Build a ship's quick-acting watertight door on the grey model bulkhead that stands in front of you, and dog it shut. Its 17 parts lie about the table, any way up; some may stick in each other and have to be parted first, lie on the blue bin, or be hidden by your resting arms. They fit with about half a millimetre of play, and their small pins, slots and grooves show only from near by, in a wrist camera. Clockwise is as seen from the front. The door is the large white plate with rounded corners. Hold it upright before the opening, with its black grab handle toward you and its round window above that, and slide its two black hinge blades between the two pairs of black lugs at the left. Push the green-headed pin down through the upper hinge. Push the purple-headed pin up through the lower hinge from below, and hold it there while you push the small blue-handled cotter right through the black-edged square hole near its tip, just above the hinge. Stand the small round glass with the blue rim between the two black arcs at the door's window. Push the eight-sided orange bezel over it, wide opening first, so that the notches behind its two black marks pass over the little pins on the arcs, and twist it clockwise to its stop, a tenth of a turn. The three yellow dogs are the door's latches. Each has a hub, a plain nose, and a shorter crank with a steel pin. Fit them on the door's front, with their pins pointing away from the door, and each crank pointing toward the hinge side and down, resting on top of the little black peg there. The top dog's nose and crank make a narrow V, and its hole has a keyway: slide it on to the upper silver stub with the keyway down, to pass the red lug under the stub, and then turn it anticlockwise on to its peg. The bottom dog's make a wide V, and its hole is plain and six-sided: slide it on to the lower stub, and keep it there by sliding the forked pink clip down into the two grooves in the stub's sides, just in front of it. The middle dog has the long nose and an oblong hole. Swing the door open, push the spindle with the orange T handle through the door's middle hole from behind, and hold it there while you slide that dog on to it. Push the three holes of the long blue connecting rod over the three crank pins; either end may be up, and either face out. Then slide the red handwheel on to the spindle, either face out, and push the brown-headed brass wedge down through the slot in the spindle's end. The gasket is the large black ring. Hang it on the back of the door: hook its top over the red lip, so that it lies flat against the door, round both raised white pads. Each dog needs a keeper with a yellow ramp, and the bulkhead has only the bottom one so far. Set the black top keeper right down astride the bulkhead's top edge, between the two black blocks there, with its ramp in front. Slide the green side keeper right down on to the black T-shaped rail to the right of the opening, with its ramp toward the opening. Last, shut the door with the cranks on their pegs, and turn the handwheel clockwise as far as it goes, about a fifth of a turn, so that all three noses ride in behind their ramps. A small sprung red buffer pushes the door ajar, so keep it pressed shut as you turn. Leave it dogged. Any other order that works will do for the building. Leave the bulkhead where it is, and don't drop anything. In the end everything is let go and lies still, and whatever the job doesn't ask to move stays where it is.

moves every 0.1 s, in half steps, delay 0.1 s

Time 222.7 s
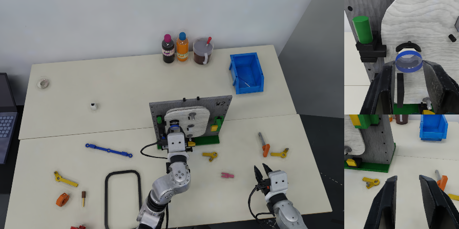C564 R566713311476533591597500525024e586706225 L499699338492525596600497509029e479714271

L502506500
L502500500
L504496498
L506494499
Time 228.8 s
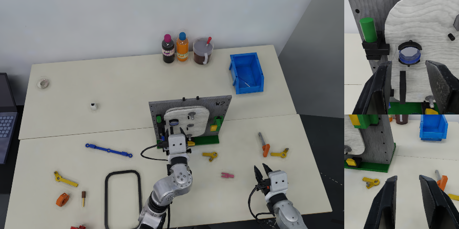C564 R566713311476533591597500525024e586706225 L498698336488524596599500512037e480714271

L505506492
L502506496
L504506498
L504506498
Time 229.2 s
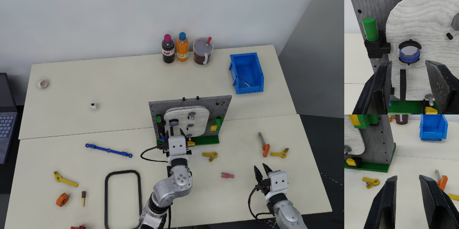C564 R566713311476533591597500525024e586706225 L498697335488524596599500512037e481715270

L504506498
L502506498
L502504500
hold
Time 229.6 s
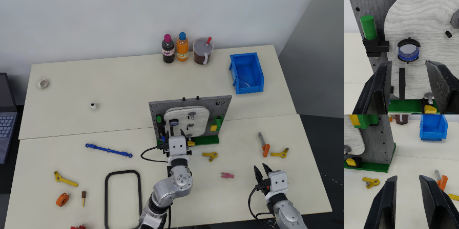C564 R566713311476533591597500525024e586706225 L498698335489525596599500511037e481715270

hold
hold
L475516490497494494527
L449528481493490489527
L448524479493490487515
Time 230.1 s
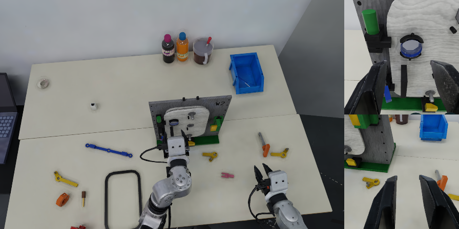C564 R566713311476533591597500525024e586706225 L496700334488527596599498513054e481716269

L446520479495490490500
L436528476493486489500
L444528477495488492500
L440526475495488493500
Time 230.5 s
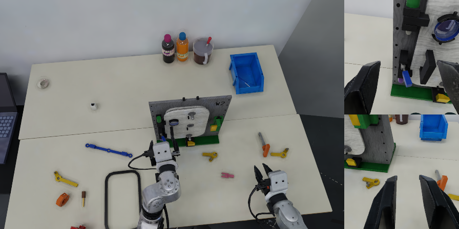C564 R566713311476533591597500525024e586706225 L485707330482534592597491522062e478721265

L438528472495486493500
L444528475494488495500
L442528475494488495500
L438530470494486495500
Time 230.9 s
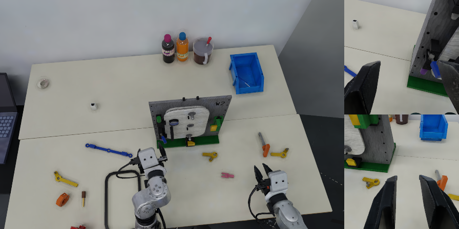C564 R566713311476533591597500525024e586706225 L475712326476538589595489530062e476724261

L444528473494488495500e492516477
L444528471494488497500
L439530468492486497500
L444530471492488497500
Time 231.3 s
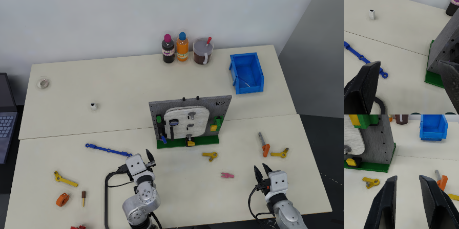C564 R566713311476533591597500525024e586706225 L465718321470543585591487539062e474727257

L444528471492488497500
L439530466490488499500
L447528469492488499500e458512474
L443528469490488497500e450510470
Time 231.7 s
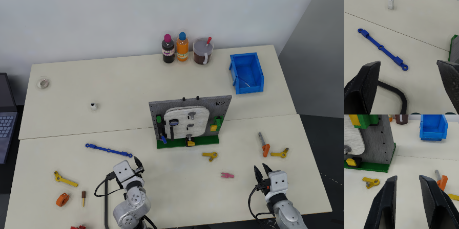C564 R566713311476533591597500525024e586706225 L454723315464549580587488547062e471729254

L443530469490488495500
L454528474491490491500
L445528469491486493500
L439530468489484493500e451500466
